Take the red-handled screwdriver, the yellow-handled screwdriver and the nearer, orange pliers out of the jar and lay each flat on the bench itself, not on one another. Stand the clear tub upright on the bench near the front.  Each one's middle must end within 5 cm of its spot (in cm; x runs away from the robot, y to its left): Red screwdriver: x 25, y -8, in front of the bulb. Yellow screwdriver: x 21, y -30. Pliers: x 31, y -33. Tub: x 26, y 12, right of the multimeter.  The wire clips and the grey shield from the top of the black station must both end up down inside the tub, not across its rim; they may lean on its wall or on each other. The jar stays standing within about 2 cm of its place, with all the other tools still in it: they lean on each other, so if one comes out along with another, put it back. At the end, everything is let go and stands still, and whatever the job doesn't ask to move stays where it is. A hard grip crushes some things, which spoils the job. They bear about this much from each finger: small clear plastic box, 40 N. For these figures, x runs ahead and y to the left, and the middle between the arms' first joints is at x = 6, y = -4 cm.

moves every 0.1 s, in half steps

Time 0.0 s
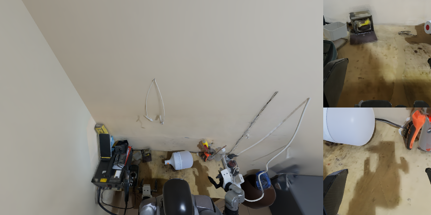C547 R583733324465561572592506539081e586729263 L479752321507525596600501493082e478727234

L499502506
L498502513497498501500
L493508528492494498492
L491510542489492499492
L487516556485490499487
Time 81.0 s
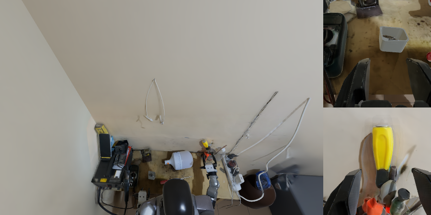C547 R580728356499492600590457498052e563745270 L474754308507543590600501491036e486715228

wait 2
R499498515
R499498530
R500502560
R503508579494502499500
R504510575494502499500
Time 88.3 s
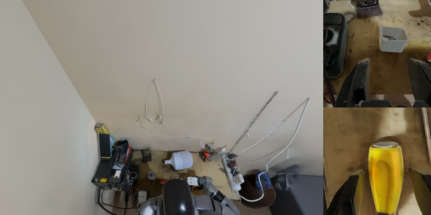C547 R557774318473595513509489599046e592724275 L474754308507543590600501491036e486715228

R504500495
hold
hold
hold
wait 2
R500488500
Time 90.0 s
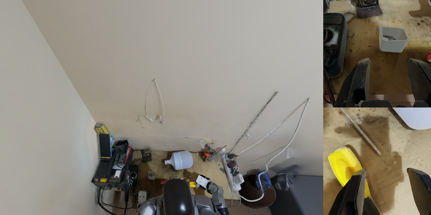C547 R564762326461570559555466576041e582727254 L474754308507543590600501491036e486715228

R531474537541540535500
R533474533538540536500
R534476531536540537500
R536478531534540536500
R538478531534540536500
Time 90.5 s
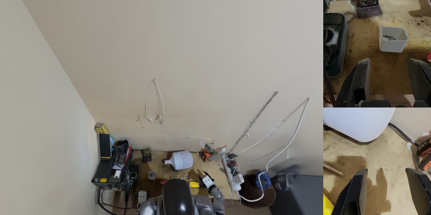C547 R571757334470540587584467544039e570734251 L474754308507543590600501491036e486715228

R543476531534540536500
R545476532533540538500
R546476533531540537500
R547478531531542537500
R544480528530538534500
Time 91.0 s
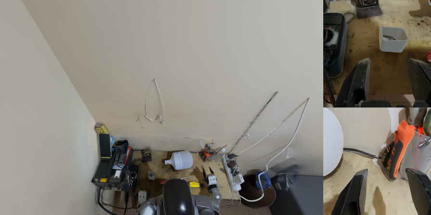C547 R581753341494512599599485508039e563740256 L474754308507543590600501491036e486715228

R541482526528536533500
R531486519521526526500
R515492510513514515500e491506514 Le500500500
R508494506508508511500
R502494505507504508500
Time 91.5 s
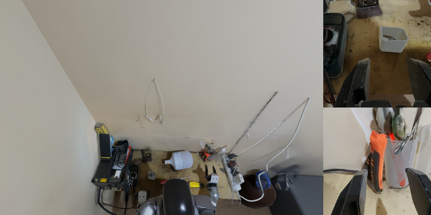C547 R587751345509501600600498491039e559743260 L474754308507543590600501491036e486715228

R497494505506502505500
R496496503
R495496502
R495496502
R494496504
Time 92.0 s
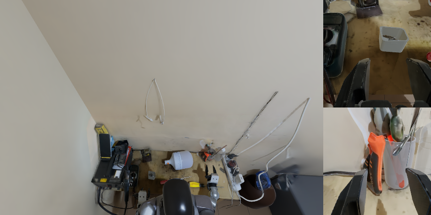C547 R587751345510500599599499490039e559743261 L474754308507543590600501491036e486715228

R494496504
R495498502
R496498500
hold
hold
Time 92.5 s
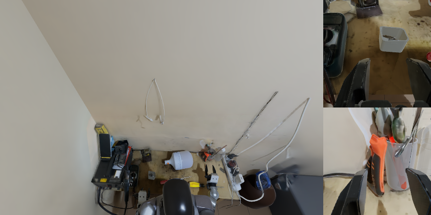C547 R586750345510499599600500490039e559743261 L474754308507543590600501491036e486715228

hold
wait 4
R498510513495502502495
R497516525492504503495
R493532548484506501500
R490544564478508500500
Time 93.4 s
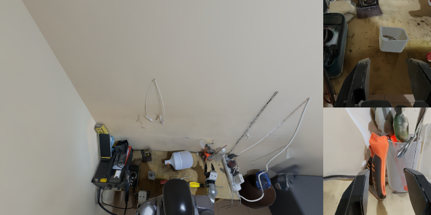C547 R586753351513503599599502487035e559744265 L474754308507543590600501491036e486715228

R492548565476508500500
R493544557477506498500
R499532544484504497500
R500522538490502498500
R502514532
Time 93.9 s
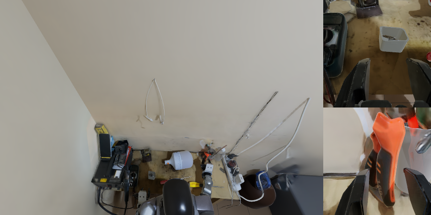C547 R585759361517514598598501482035e560746274 L474754308507543590600501491036e486715228

R503510530
R502506519499498497464
R500502509499498497464
R500496504502500496479
R502496505501500498493
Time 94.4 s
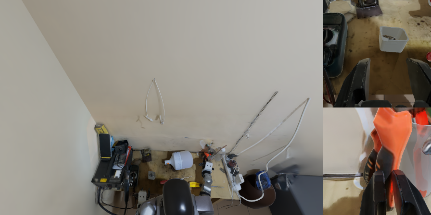C547 R585761364517515597598501483007e561746277 L474754308507543590600501491036e486715228

R500496504501500498493
R500496504499498497493
R499490506
R498486508496500498493
R496478509493500501493
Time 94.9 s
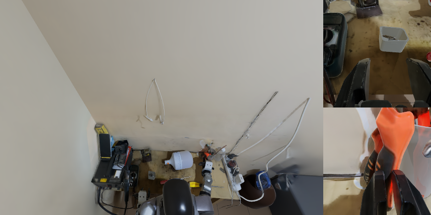C547 R585760364517518597598501483007e561746278 L474754308507543590600501491036e486715228

R495472511491500500493
R492466512493498501493
R490468511493498501493
R487456509
R481442507
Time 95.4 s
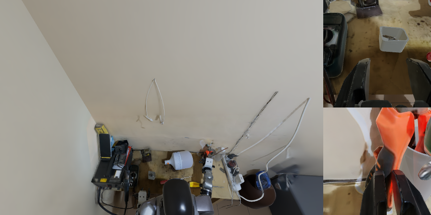C547 R585754366518525595598499482007e562746279 L474754308507543590600501491036e486715228

R478426505
R477420502
R477420502
R478422500
R481426498
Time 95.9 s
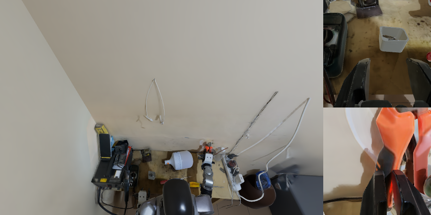C547 R580738367517524596598499483007e564745285 L474754308507543590600501491036e486715228

R481430498
R486446498
R488460497
R494480499
R496488500
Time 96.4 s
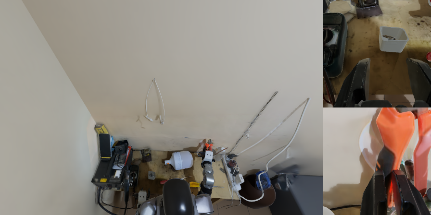C547 R578729366517525595598500482007e564743292 L474754308507543590600501491036e486715228

R497494501
R496490503
R496490503
R496492503
R496494503
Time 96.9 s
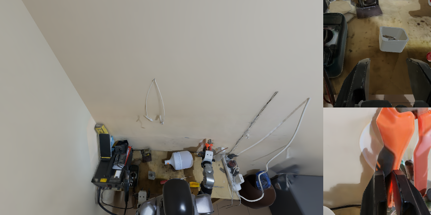C547 R578729366517525595598500483007e565743292 L474754308507543590600501491036e486715228

R497494501
R497496501
hold
hold
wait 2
R486500498497496496493
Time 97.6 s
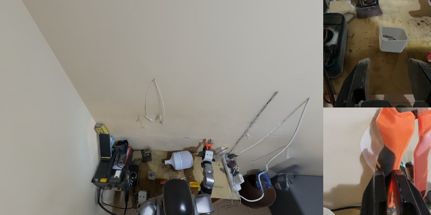C547 R578728366517524596599500483007e565743292 L474754308507543590600501491036e486715228

R472502493496492494493
R459514485488478488493
R453524478484466483493
R464538474474454481493
R475546473470446484493
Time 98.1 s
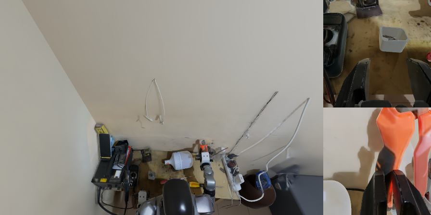C547 R570732362497533594599487508007e572741288 L474754308507543590600501491036e486715228

R498556468467446482493
R515564463466448484493
R529562463465454477493
R538562463464460468493
R547566458463464462493
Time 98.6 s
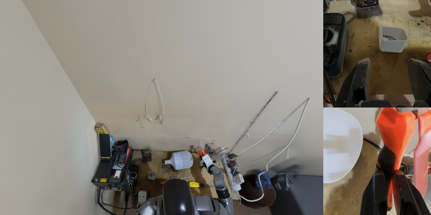C547 R573746353472561574583477551007e590728279 L474754308507543590600501491036e486715228

R558572457464466459493
R559566459466468460493
R557558463468470460493
R549546470470472461493
R546540473471474462493
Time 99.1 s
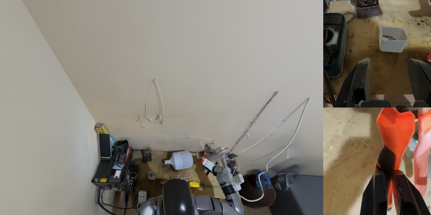C547 R582759344476585547557473578007e596716279 L474754308507543590600501491036e486715228

R540534477473476463493
R540530477473476463493
R539528479473476463493
R542528478474476461493
R539528479474476461493
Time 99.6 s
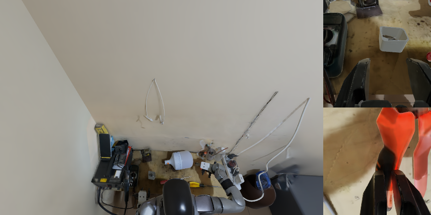C547 R586765339491597523530480593007e597711285 L474754308507543590600501491036e486715228

R541526479474476461493
R536522484477480465493
R535518488481484469493
R530520492490494480493
R528524493496502489493
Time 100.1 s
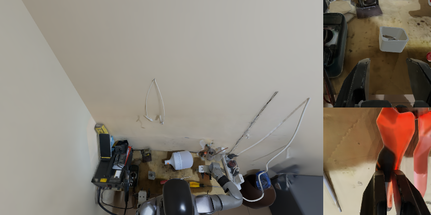C547 R589771335506599508511491599007e596711290 L474754308507543590600501491036e486715228

R524522500503506495493
R522520506505506494493
R520512505503506495524
R518504504503506495524
R519498507503506495517
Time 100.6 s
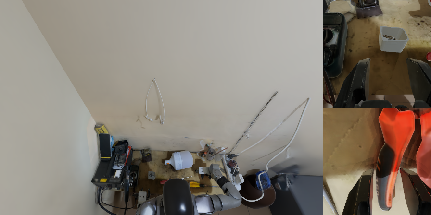C547 R590775335507599508510492599028e596713290 L474754308507543590600501491036e486715228

R516496508504506495500
R517494506504506495500
R517494506504506495500
R514494507504506497500
R511496505
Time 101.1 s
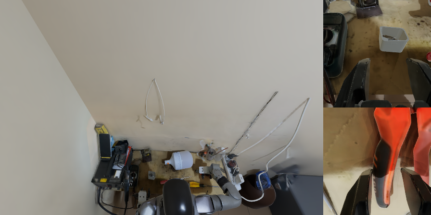C547 R591775335508599509512490599029e596713290 L474754308507543590600501491036e486715228

R508498502
hold
hold
hold
hold
R500486500
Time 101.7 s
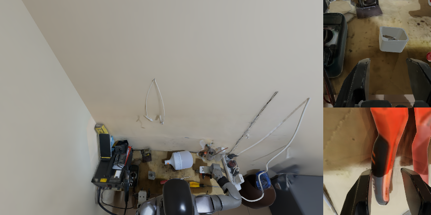C547 R592774336509599510513489599029e596712290 L474754308507543590600501491036e486715228

R500470500
R494460499505506504500
R488458497510514511500
R486466498522530524500
R485472504532542531500
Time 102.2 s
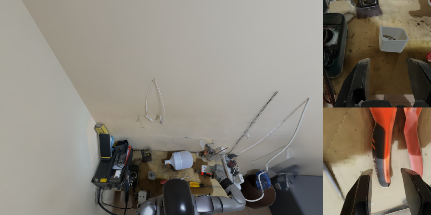C547 R593768334505599516525483595029e597709285 L474754308507543590600501491036e486715228

R484474510539548534500
R485472517544550534500
R485466513545550535500
R487458509544550534500
R478432494545540537500
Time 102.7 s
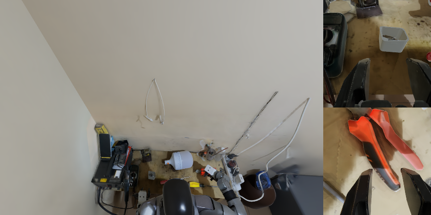C547 R590763333493589544565470570029e595715270 L474754308507543590600501491036e486715228

R471414482545528541500
R464394474546518539506
R460382472546512537506
R465406477535506528500
R472434480524504520500
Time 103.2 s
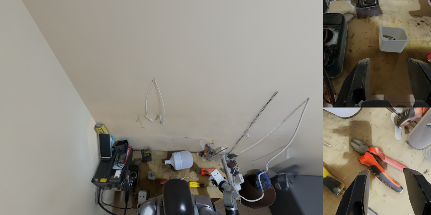C547 R584744327481568571582472549034e587720253 L474754308507543590600501491036e486715228

R480466491511500510500
R486488491502498505500
R492502494
R492504494
R492504494
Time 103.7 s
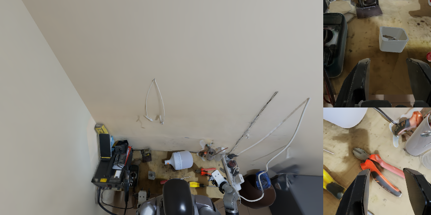C547 R583740327479565573583472548034e586720252 L474754308507543590600501491036e486715228

R494504495
R493504497
R495502497
R496502498
hold
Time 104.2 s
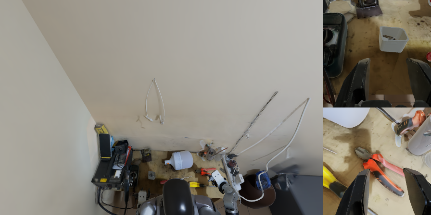C547 R583741326478565573583473549034e586720251 L474754308507543590600501491036e486715228

hold
hold
hold
hold
hold
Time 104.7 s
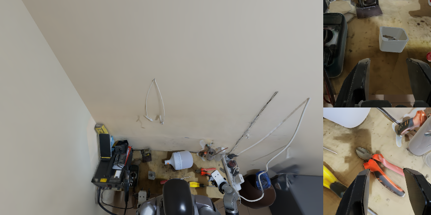C547 R582741326478565572583474549034e586720251 L474754308507543590600501491036e486715228

hold
hold
hold
hold
hold
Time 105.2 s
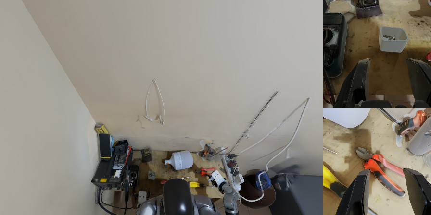C547 R582741326478565572583474549034e586720251 L474754308507543590600501491036e486715228

done
